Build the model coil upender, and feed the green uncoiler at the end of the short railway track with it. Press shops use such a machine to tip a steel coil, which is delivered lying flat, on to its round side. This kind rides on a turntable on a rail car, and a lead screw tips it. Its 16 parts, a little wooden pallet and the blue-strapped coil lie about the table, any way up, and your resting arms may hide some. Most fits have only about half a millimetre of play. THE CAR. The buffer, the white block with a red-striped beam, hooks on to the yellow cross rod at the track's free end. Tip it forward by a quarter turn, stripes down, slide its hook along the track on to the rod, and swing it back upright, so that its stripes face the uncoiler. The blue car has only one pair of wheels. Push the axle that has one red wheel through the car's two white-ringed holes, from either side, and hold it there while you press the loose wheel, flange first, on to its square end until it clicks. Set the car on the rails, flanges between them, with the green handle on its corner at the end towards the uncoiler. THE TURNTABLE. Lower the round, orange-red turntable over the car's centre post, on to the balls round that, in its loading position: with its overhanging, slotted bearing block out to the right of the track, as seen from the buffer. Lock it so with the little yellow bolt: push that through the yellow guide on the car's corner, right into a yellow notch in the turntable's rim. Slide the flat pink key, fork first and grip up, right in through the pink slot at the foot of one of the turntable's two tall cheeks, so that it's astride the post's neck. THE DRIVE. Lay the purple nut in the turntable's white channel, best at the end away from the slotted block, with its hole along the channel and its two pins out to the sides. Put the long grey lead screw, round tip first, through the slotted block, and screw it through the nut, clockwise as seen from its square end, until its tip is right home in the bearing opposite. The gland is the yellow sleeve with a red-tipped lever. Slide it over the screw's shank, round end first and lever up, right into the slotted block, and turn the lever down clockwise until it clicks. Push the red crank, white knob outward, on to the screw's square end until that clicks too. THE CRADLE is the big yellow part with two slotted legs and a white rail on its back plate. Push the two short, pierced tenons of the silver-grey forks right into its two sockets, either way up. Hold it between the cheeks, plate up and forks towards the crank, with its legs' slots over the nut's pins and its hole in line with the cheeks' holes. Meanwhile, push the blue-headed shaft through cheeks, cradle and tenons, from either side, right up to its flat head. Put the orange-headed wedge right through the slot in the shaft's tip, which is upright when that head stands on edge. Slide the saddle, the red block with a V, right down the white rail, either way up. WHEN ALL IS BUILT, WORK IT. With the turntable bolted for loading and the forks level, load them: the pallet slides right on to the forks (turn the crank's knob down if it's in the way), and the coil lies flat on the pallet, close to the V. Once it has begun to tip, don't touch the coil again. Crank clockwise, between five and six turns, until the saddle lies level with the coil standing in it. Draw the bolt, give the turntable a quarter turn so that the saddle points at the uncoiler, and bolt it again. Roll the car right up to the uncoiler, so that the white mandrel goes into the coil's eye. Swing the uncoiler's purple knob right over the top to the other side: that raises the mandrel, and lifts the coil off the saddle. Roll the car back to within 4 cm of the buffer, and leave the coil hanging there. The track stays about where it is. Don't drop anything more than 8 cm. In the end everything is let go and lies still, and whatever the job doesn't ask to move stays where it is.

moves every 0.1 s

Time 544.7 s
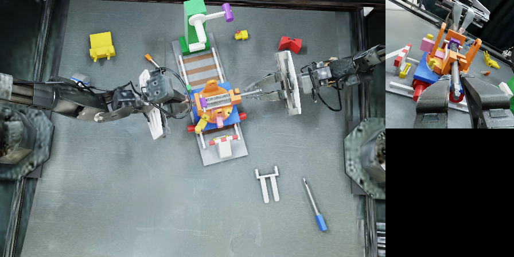C576 R532714325403504476476466591010 L502710318586546523474502596000

R496497502449502485491
R496497502449501485491
R497496503449501486491
R498497503450502486491
R499497504449502486491
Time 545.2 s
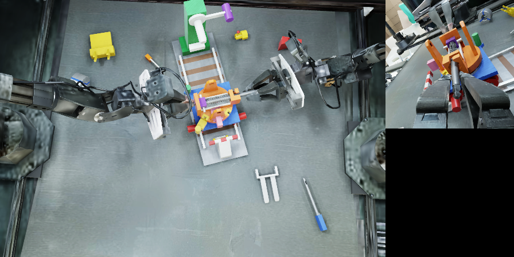C576 R531713324403506475482553583009 L502710318586546523474502596000

R499498505449503485491
R498498506449503486491
R498499506449503486491
R498499507449503485491
R498500507449503485491
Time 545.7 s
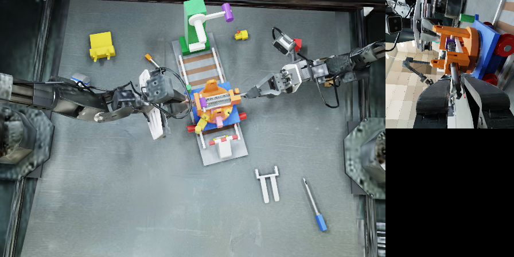C576 R531712324404506473503599511010 L502710318586546523474502596000

R498500507470502491491
R498501507490501497491
R499501507
R499501507
R500500500500500500491
